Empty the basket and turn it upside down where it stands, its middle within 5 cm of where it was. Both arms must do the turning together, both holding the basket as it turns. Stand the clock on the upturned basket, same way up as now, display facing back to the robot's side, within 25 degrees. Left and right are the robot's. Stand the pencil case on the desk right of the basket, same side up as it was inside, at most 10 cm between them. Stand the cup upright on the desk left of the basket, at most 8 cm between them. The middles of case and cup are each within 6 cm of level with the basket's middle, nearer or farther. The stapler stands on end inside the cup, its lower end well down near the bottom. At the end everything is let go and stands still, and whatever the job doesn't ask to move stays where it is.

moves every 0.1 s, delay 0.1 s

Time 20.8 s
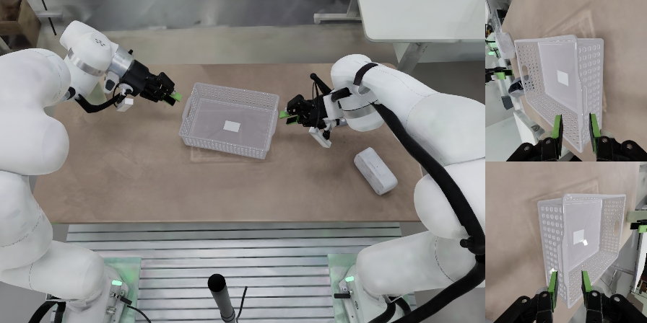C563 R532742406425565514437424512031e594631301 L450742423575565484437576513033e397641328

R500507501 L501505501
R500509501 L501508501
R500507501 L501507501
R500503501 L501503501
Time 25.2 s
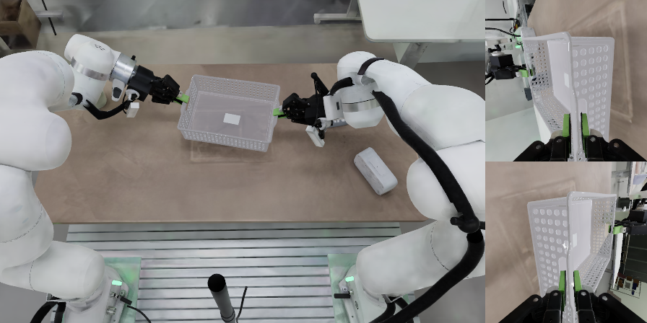C563 R525737409413547514454412508009e593632308 L458738421587547485454588508011e396642330

R502464511502492516492 L501463490498492484491
R501466513501491516493 L502463490498492484493
R501469515500490515494 L503465489499491485493
R501470515500489514494 L503468488500490486494
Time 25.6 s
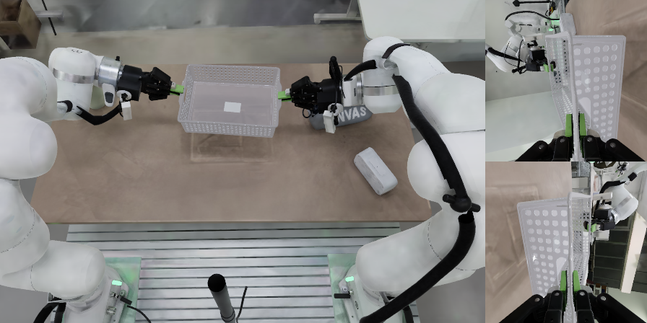C563 R527722414403524505476403502006e595633314 L457722418597524495476597501006e393638323

R500471516500489513495 L504469486500489486494
R500472516499488513495 L504469485500488486495
R499479513499490510496 L504476488501491490496
R499484511499492507496 L504483491501493493496
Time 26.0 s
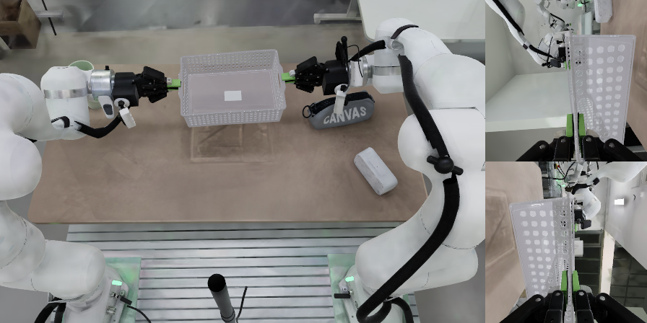C563 R528709420401505490495400499005e596638327 L458709414599505510495600500005e391634312

R499491505499496503496 L504492496500497496496
R499497502 L503498497
R498502500 L502500499
R498502500
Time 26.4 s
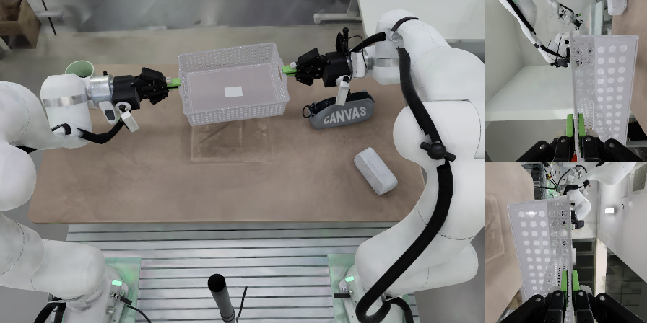C563 R528706422401500485500400500004e596641332 L459706412599500515500600500005e391633307

R498502500
R498502500
R498501500
R498500500
R498500499 L501500499
R498500499 L501500498
L502500499
L502500499
L502500499
L502500499
L502500499
L502500499
R498500500513500502496 L502500499513500502496
R498500500526500504496 L502500499526500504496
R498501499538500506496 L502501498538500506496
